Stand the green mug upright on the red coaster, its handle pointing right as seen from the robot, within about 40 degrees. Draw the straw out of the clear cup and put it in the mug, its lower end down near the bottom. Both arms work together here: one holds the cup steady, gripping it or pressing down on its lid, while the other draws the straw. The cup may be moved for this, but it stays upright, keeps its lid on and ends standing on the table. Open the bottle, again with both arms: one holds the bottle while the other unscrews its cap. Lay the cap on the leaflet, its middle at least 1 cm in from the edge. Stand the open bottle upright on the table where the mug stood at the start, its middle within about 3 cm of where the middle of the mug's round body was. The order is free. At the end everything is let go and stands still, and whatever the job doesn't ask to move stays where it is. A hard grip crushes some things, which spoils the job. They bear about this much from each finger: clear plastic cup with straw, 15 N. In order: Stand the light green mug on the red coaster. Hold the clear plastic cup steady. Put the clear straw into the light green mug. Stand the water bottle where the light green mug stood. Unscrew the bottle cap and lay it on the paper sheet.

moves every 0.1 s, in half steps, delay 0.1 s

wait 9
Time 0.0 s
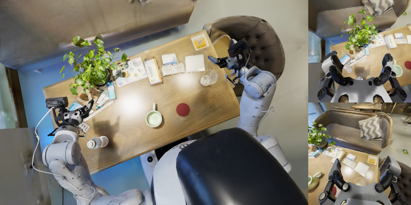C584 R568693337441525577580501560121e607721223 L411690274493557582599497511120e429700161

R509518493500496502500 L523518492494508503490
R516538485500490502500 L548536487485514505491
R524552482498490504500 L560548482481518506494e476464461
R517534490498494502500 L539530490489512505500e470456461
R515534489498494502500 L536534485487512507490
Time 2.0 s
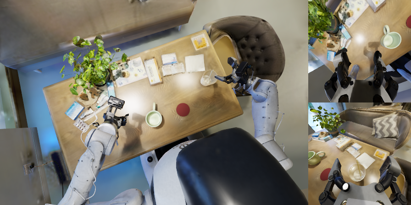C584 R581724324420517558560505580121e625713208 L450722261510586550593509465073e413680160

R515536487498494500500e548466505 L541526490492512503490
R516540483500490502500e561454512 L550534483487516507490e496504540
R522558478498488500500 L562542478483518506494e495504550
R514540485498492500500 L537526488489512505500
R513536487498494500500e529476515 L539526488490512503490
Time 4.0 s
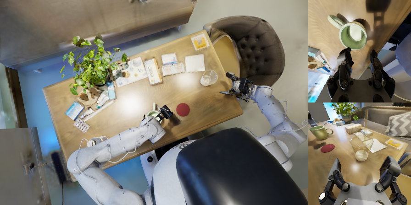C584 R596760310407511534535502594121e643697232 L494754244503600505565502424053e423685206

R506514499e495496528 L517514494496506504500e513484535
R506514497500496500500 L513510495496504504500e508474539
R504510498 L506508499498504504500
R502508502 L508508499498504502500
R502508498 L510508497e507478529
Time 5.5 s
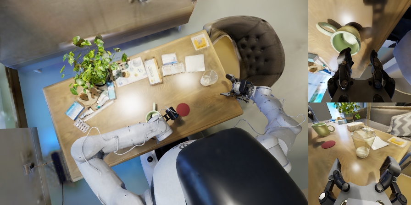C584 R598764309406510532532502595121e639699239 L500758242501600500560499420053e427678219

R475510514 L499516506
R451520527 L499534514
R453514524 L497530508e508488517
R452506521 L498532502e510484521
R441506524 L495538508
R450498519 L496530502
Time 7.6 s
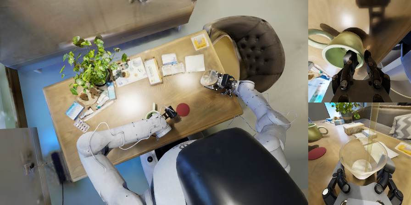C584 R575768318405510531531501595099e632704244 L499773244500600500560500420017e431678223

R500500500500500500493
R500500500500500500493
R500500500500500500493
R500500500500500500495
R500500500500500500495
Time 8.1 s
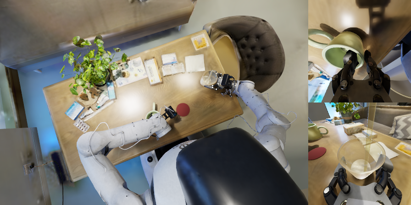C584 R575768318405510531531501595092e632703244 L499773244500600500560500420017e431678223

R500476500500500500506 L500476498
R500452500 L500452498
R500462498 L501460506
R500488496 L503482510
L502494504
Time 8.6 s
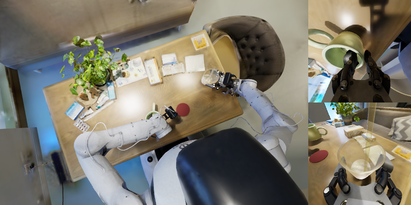C584 R575762319406510531532500595092e637700241 L499768243500600499560500420017e430676223

L502494504
L502496504
L502496504
L502496504
L502496504
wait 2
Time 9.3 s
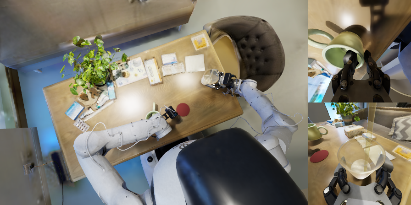C584 R575762318406510531531501595092e637700241 L499767244500600500560500420017e431675224

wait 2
R471502489500494500500 L517500508500516500490
R444504478500488500500 L535502514500532500490
R426502473500484502500 L545502516500538500490
R426500475500484502500 L541504514500538502490
R428500477500484500500 L539504516500538502490e546480541
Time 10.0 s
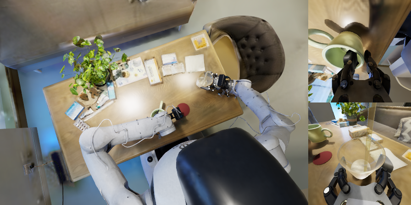C584 R567763315404510525525501597092e635702241 L505767246501600499544499410017e435675227

R428500477500484500500 L539504514500538502490e546478539
R428502477502484502500e482506522 L536504518502538502490
R430504477502486502500e480506524 L541504516502538500490
R442518480500486500500 L541502516500536500490
R449528483500488500500 L543502516500536500490
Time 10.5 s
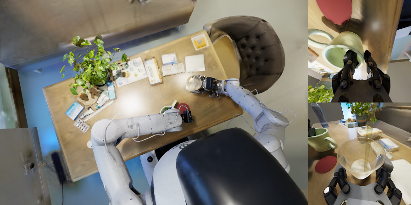C584 R548765308401510510510501599092e630704245 L517767250500600499508499400017e447672236

R471520493500494500500 L542502520502538500490
R490504501 L544502522502538502490
L544502526502536502490
L540502526500534500490
Re503492512 L523502516500522500490
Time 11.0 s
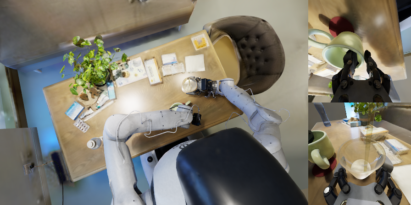C584 R543768306401510506506501600092e626707248 L528767255500600499474499404017e459670241

Re503490514 L519506516502520502490
L519508514502524502490
L521506514500522500490
L509506509500512500490
L503510506500506502490e505516494
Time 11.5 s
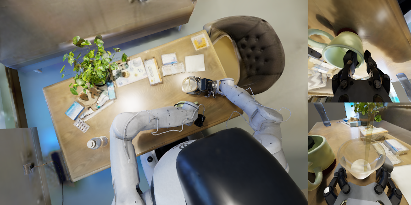C584 R543768306401510506506501600092e626706249 L533768259500600499456499410017e465669243

L502514502500508502490e505520494
L508514499500508498490
L508512501500508498490
Re501492512 L506514501498508500490
Re501492512 L504516500498508502490
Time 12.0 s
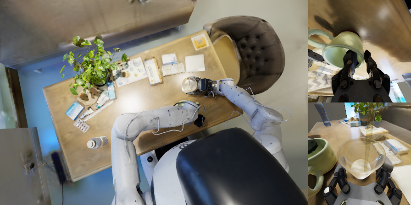C584 R543768306401510506507501600092e626705249 L534770260500600500449500414017e467672242

L504512498
L502506498
L500504498
L500504498
L500502498
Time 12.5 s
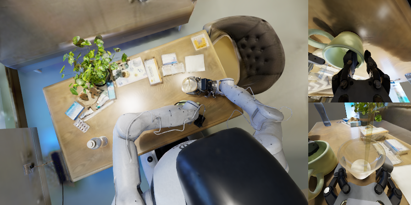C584 R543768306401510506506501600092e626704250 L535772261500600500447499415017e468672242

L500502498
hold
hold
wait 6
L500502498500502500530
L500502498500502500530
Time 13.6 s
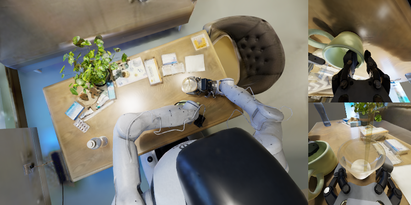C584 R543768306401510506506501600092e627704250 L535772261500600500447499415020e468672242

L500500498500500500523
L498500500500500500505
hold
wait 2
L498468500500498498500
L500438502
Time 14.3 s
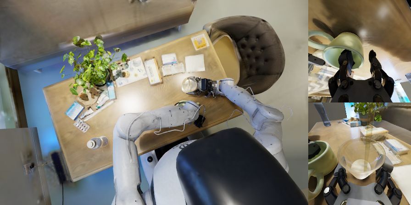C584 R543768306401510506506501600092e627704250 L535772260500600499447499415045e468672242

L503432512503490490500
L505446515503482486500
L500462520502474482500
L503470526500470476500
L501476532501468474500
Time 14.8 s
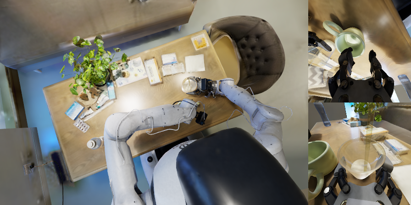C584 R543768306401510506506501600092e627704250 L535759262509600500457504410045e460667242

L503480534500468476500e452524477
L504482537500468476505e458526476
L506482539501468474505
L502482542501468474500
L502482542499468474500
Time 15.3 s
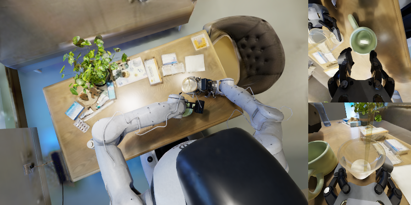C584 R543768306401510506506501600092e627704250 L536755271530595507487511402050e448671237

L502482542500468476500
L502482542500466476500
L500480540500468476500
L500480538499468474500
L502480538499468474500e483534470
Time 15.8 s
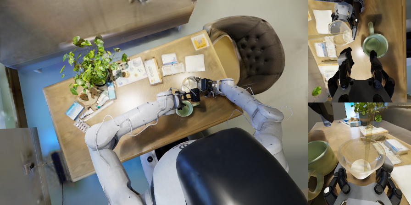C584 R543768306401510506506501600092e627704250 L537750282548585520521510403050e441676231

L500482536500468476500e487536471
L502482536500468476505
L502480536500468476505
L502480536499468474500
L501480534499468474500
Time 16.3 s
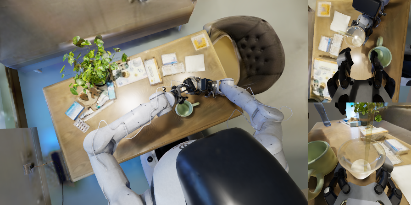C584 R543768306401510506506501600092e627704250 L538745292558573535549503413054e438683225

L499484534500470478500
L499486528500476482500
L502488522500480484500
L498494516501488490500
L499496512499490492500
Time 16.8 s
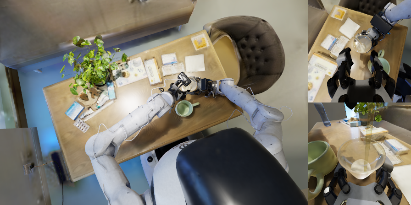C584 R543768306401510506506501600092e627704250 L538741299561563548567493426055e438689220

L496496516499490492500
L498494516501490492500
L499494514501488492500
L501494514499490492500
L503492512499490492500
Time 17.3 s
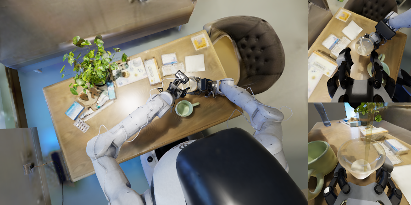C584 R543768306401510506506501600092e627704250 L538741302560559554572488432055e439691219

L501494512501492494500
L502498504
hold
L500498504
L500498504
hold
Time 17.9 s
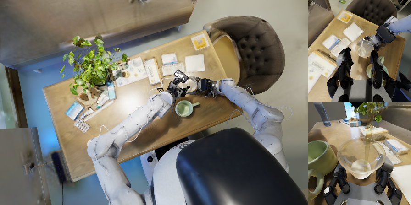C584 R543768306401510506506501600092e627704250 L538740303560557556574486434055e440692218

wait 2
L519516516498498500500
L539532530496496498500
L549542533494496495500
L547548531494496495500
L526530519496498500460
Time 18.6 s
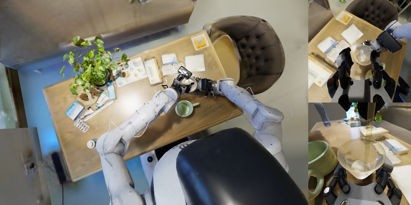C584 R543768306401510506506501600092e627704250 L545745309560557557576483437055e448694222

L508514503498500502460
L498504500500502500460
L500502498500502500478
L498502500500500502493
L498502500500500502493
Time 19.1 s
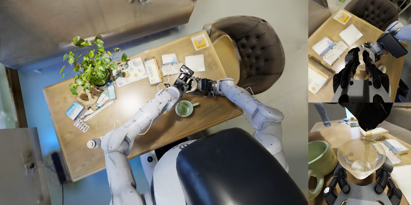C584 R543768306401510506506501600092e627704250 L548748311560557556576481437008e453695223

L500502498500500500493
L494470497
L486440499
L483416504
L485414505
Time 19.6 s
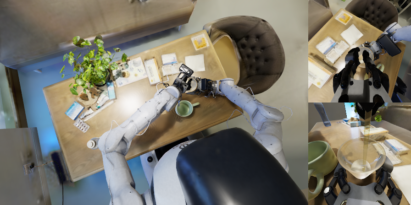C584 R543768306401510506506501600092e627704250 L546742310559558555576481438008e449693223

L485416505e480486500
L483416504e482488500
L483416504
L481416504
L489446505
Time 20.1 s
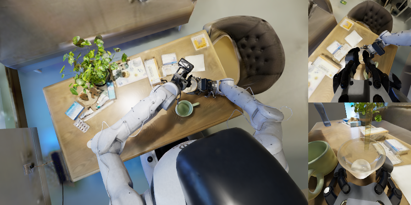C584 R543768306401510506506501600092e627704250 L542722310560558555576481438008e444689224

L495478506
hold
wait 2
L489498473506508497494
L481498444513516493494
L475504429513518491494
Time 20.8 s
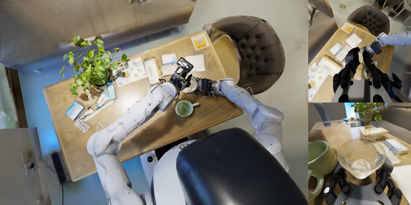C584 R543768306401510506506501600092e627704250 L540717308563554556573483434008e440688222

L487506448509512495494
R500500500500500500528 L487510450509512495494
R500500500500500500528 L486510436513516491494
R500500500500500500519 L475520427513518493494
L487514452506512497494
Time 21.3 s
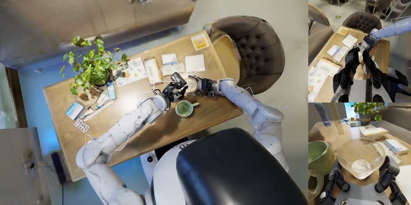C584 R543768306401510506506501600118e627704251 L535718293574543552562486423008e429690209

L486516454507510495494e480508456
Re501492512 L486516440511516491494e475508443
Re501492512 L477528431511516493494
R500502496 L484518454508510497494
L487522450507512495494
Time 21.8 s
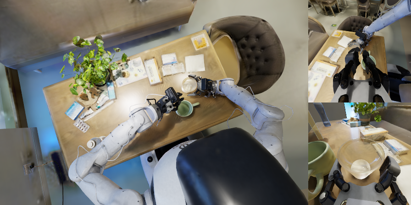C584 R543768307401510506506501600119e627703252 L531722280582535546552491415008e422690196

R500502496 L486524440511516491494
L480536434511516493494
R518480500 L489550447509516495494
R536458500 L496564459509514495494
R544446498 L506572480504508496494
